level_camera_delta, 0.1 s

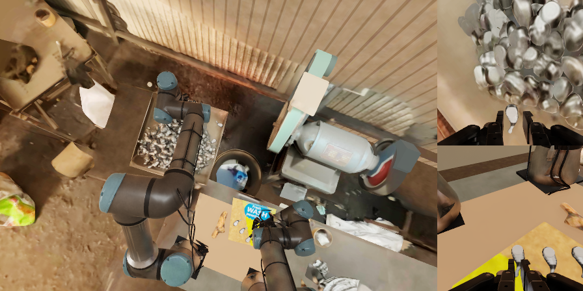R 168 1209 -170, -55 72 -42, -61 0 79, 11. L -193 1201 445, 0 100 -1, -81 0 -58, 28. Camera 1234, 1 98 21, 100 -1 0

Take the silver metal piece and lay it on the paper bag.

R500500500500500500489 L500501503500500500499
